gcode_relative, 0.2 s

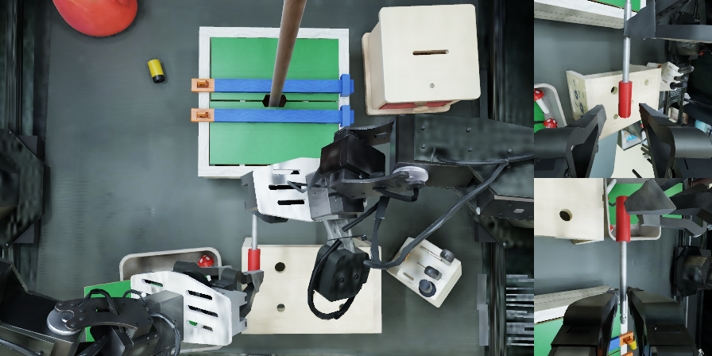R -20 -1 217, -26 55 -79, -1 82 57, 7. L -107 19 220, 2 -62 -79, -1 -79 62, 37. Camera -2 3 701, 3 -3 -100, 0 -100 3

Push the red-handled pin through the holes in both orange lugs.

T1 G91 G1 X0.0 Y0.0 Z0.0 A0.0 B0.0 C0.0 S0.0
T2 G91 G1 X0.5 Y-3.4 Z-5.0 A0.1 B-0.1 C0.0 S37.5
